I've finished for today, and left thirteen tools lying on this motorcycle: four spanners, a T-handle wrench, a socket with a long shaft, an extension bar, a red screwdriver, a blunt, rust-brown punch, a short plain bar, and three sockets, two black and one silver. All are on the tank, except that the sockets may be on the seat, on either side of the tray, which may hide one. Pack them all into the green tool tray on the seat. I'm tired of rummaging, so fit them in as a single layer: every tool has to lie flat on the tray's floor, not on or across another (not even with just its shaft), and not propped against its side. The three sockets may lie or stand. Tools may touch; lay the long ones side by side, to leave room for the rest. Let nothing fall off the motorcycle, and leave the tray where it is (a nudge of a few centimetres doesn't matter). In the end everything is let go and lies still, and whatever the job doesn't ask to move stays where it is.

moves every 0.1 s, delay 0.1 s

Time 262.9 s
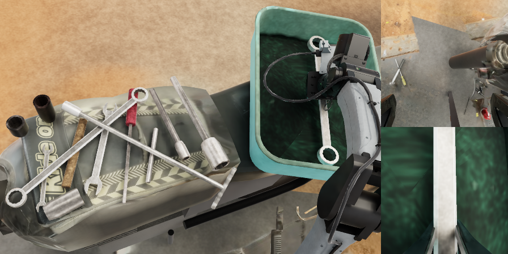C561 R617682381525583550597477491021 L401648283487589544597502524098

R500504500500499501511
R499506497
R498506497
R498506497
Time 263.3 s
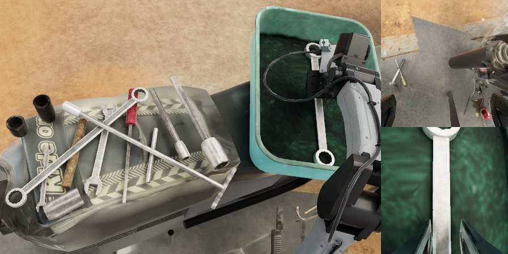C561 R616681382525582552597477491032 L401648283487589544597502524098

R497494496
R495482495
R492460495
R491438500503499499500
R490429501505495500500
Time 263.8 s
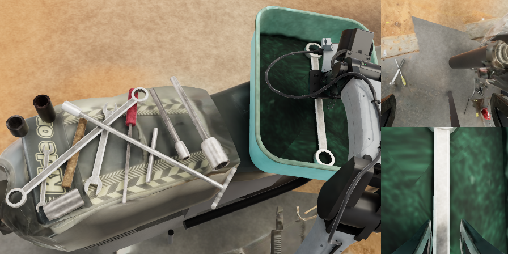C561 R616676379523585548597478492032 L401648283487589544597502524098

R487431501505492501500
R477443498504487502500
R468458497503483502500
R461481496499482503500
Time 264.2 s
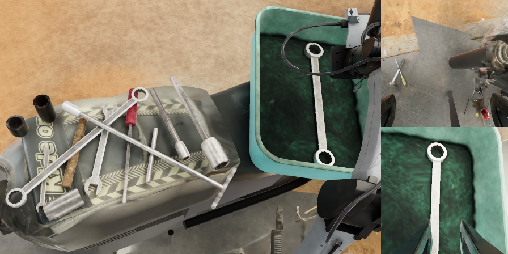C561 R613648375522580556597477495032 L401648283487589544597502524098

R456492495498482504500
R456494493498483504500
R455491487499483504500
R453489483500483504500
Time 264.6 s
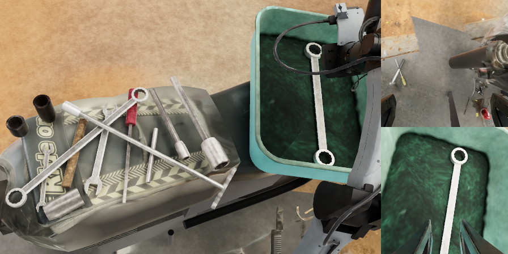C561 R602643372511581557598480510032 L401648283487589544597502524098

R452492481499483504500
R451501480498483504500
R452507481497483504500
R453508483498482504500
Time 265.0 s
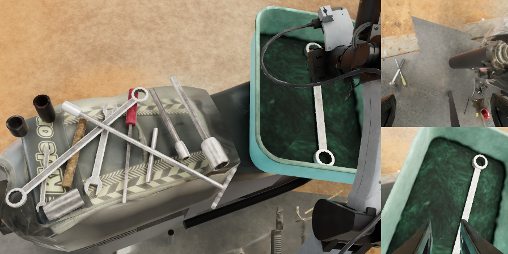C561 R588639364500581559596483524032 L401648283487589544597502524098

R453506484499482504500
R452506483498482504500
R452506483498482504500
R452507483498482504500
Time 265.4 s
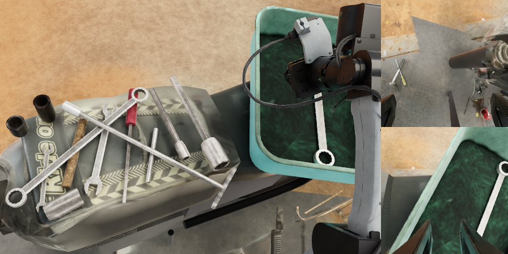C561 R575638357488581558591485539032 L401648283487589544597502524098

R453507482498481505500
R453507482498482505500
R453506482498482505500
R452506481498482504500
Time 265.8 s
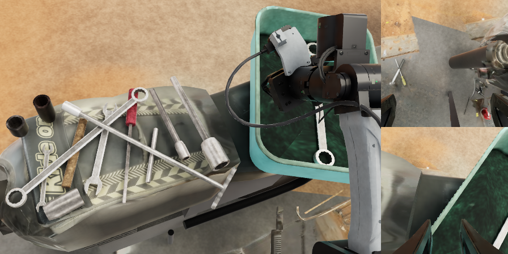C561 R562639351476580555584488553032 L401648283487589544597502524098

R453507481498482504500
R453507481498482504500
R453507480497483504500
R454507480497484504500
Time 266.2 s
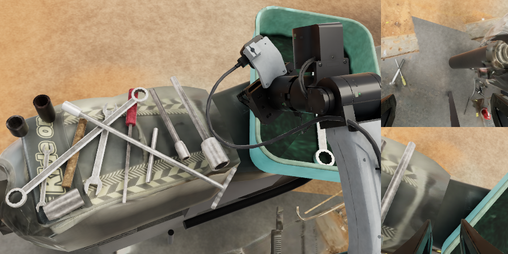C561 R548638344465579550574491567032 L401648283487589544597502524098

R454507480497484504500
R455507480496485504500
R455507479496486503500
R455508479496487503500
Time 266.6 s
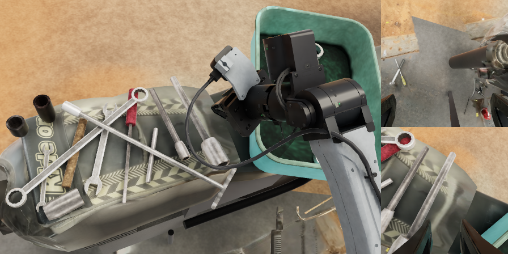C561 R535638337455578543562493578032 L401648283487589544597502524098

R454509479495488503500
R456509479495489503500
R456510479495490503500
R458512481494492503500
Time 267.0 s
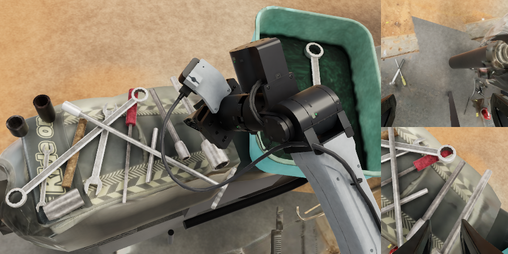C561 R522638330448577537551494586032 L401648283487589544597502524098

R463513483494493502500
R470513487494495501500
R475516490494497499500
R477517493494498499500
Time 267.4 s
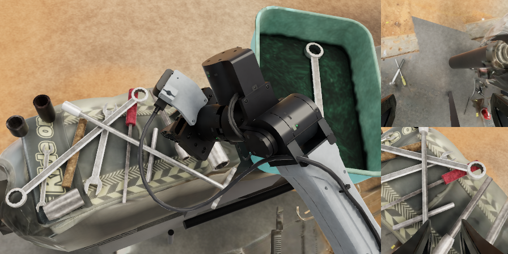C561 R512637323442575532544496590032 L401648283487589544597502524098

R480518496494499498500
R483520498494499497500
R484521499494499497500
R484520499495499497500
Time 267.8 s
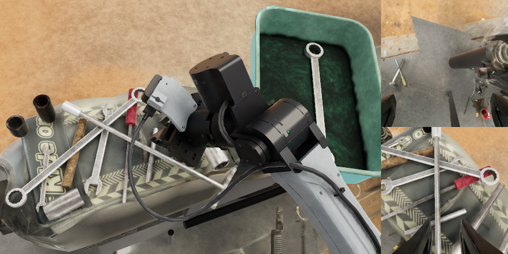C561 R508637321441575530542497591032 L401648283487589544597502524098

R484520499495500497500
R484521499495500497500
R486521500495500497500
R490520501494500496500
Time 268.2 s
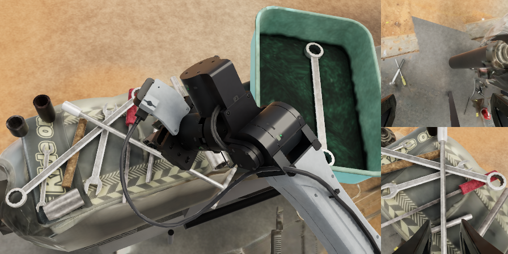C561 R505638319440574530541497591032 L401648283487589544597502524098

R492519502495500496500
R492518502495500496500
R492518502495500497500
R492517502495500497500
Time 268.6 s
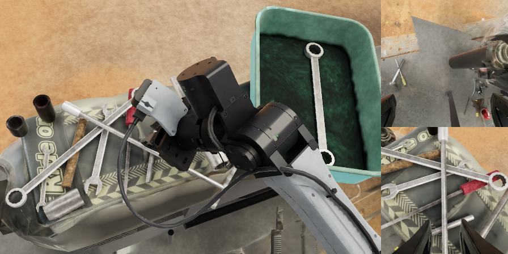C561 R504639319440575530542497591032 L401648283487589544597502524098

R494515502496500497500
R496510500497500498500
R499505499
R500502499
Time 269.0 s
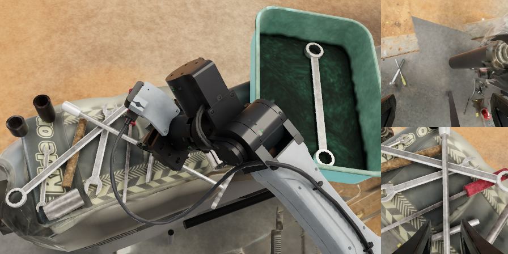C561 R502642320442577527542499591032 L401648283487589544597502524098

hold
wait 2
R497509502
R494516504
R493521505
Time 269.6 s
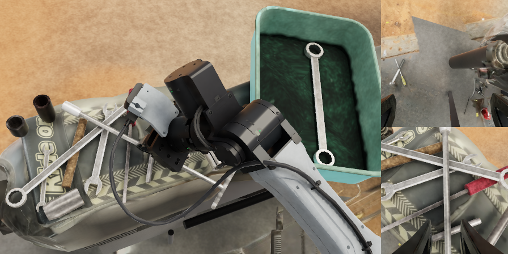C561 R502644320443578526542500591032 L401648283487589544597502524098

R495519504
R498515502
R500510500
R501502499503500503500
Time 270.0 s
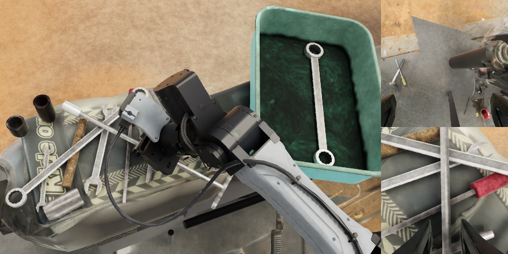C561 R500654321444580524542501591032 L401648283487589544597502524098

R502496498503500503500
R502494498503500502500
R502494498
R502494498
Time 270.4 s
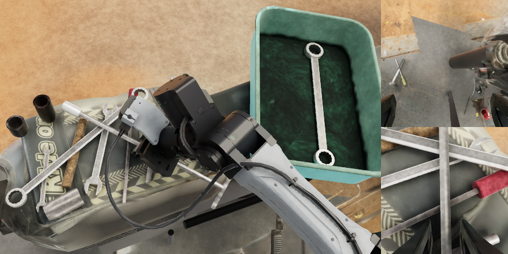C561 R500656321444579525542501591032 L401648283487589544597502524098

R502494498
R502493498502500502468
R502494498502500502468
R502494499502500502490
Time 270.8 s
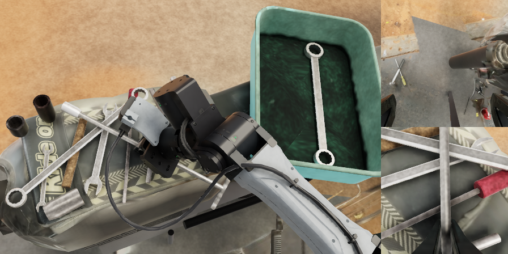C561 R500656321443579525541501591010 L401648283487589544597502524098

R501494501502500502492
R500494501501500501492
R500494501501500501492
R500486501
R500479501
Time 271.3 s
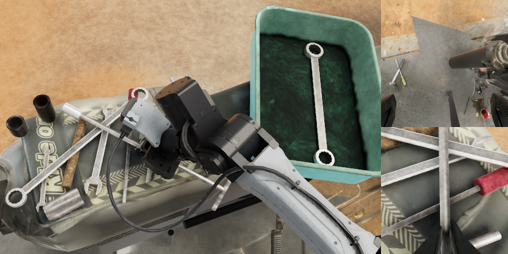C561 R501656320444579525541501591009 L401648283487589544597502524098

R499463502
R496451505503500503492
R506447506503500503492
R517449506502500503492
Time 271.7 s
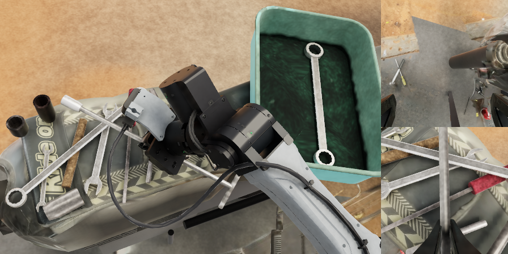C561 R502645319444579525542500591009 L401648283487589544597502524098

R520462505502499503492
R516475507503499503492
R511488504501497502492
R509490501500497501492
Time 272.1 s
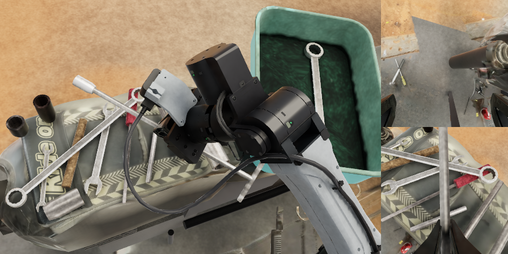C561 R509634320444578528544500590009 L401648283487589544597502524098

R507488501501497502492
R505488501502497503492
R505491502501497502492
R506490501501497502492
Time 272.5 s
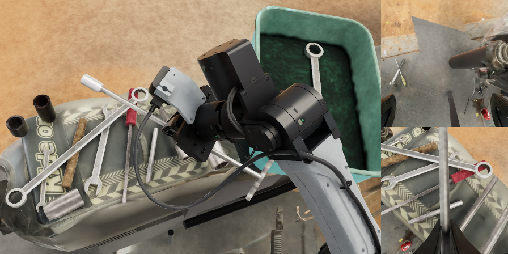C561 R512633320444578528544500590009 L401648283487589544597502524098

R506488500501497502492
R503490501502497503492
R500492501501497503492
R499494501501497502492
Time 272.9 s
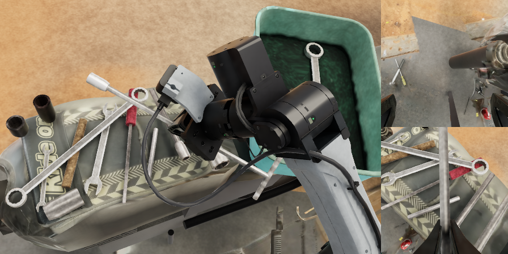C561 R514632320444578527544500590009 L401648283487589544597502524098

R498494501501497502492
R499494501501497502492
R499494501501498502492
R498496501
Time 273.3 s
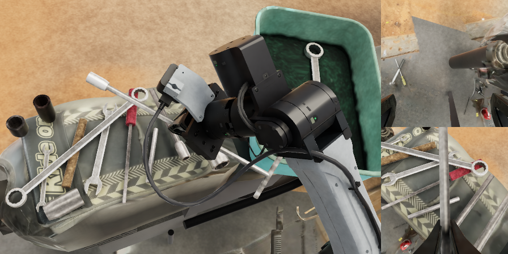C561 R514631320443577527543500590009 L401648283487589544597502524098

R498499501
R499501501
R499502501
R500502501
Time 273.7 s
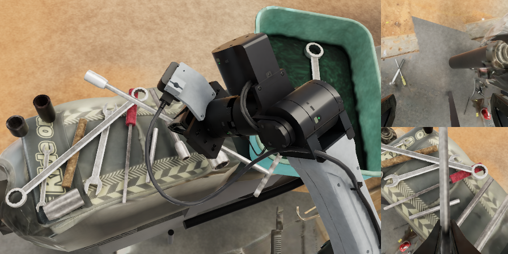C561 R514630320441576527541500591009 L401648283487589544597502524098

hold
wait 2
R512501505500502500492
R523503509500504500492
R535505513500506499492
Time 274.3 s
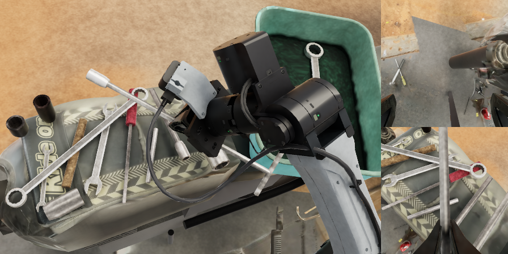C561 R516630322442576528543500590009 L401648283487589544597502524098

R539506510500507499492
R537503506501506500492
R537501503501506500492
R537501504501507500492
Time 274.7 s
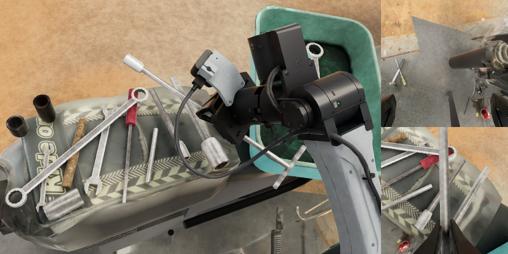C561 R528632329446578533553500585009 L401648283487589544597502524098

R536503505500507500492
R536505506499508499492
R537506506499509499492
R535506505499509499492
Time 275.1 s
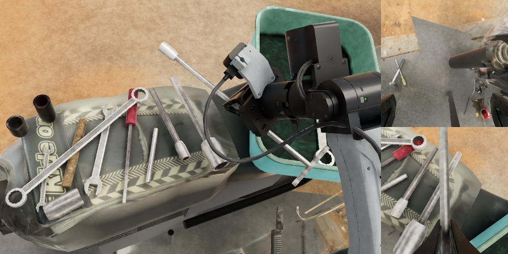C561 R541633335451578539562500579009 L401648283487589544597502524098

R536506506499511499492
R536505506499511499492
R535505506499511499492
R536506508499512499492
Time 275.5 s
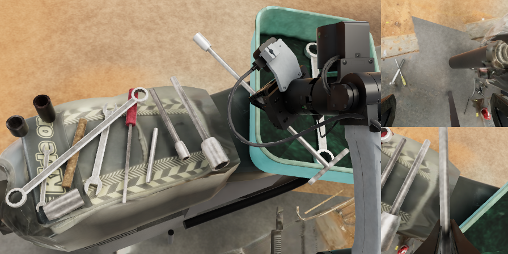C561 R554634339457579545572500569009 L401648283487589544597502524098

R537508510498513499492
R537509511497513499492
R538511514497514499492
R539511516497515498492
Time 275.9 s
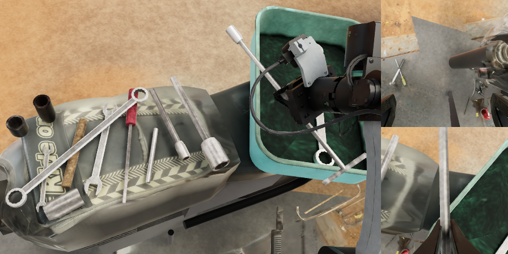C561 R566635343464579550581500558009 L401648283487589544597502524098

R538508516498515498492
R539505517498516499492
R541504518499517499492
R540504517499516499492
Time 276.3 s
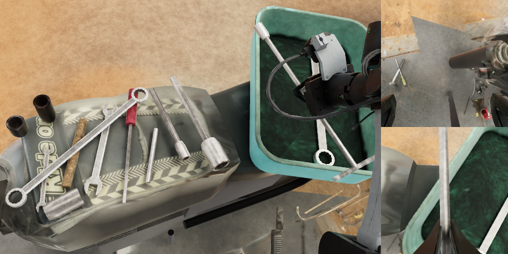C561 R579638348473581552589501546009 L401648283487589544597502524098

R540504516499517499492
R541504517499517499492
R540503516499517499492
R541504517500516499492
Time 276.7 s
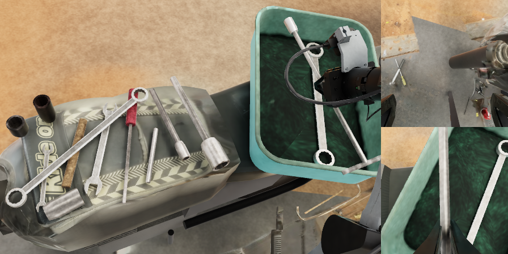C561 R591640354482582554595501531009 L401648283487589544597502524098

R542504517500516499492
R541504516500516499492
R541505516500516499492
R542505516500516499492
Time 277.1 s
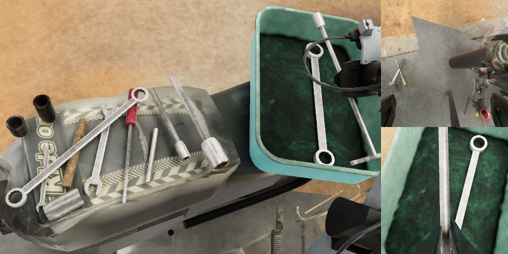C561 R604641360490582556599500517009 L401648283487589544597502524098

R540505515501515499492
R537515513499514499492
R533524512498513500492
R528527510497512500492
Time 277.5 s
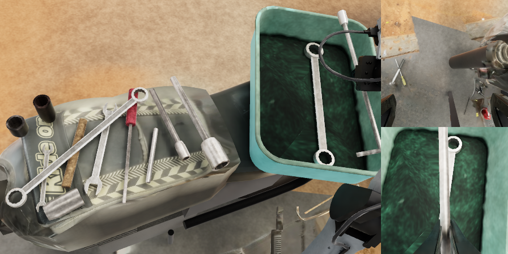C561 R616644365498582558600499504009 L401648283487589544597502524098

R520540504495511502492
R513550502494511502492
R507548496494510502492
R502535490497508500492
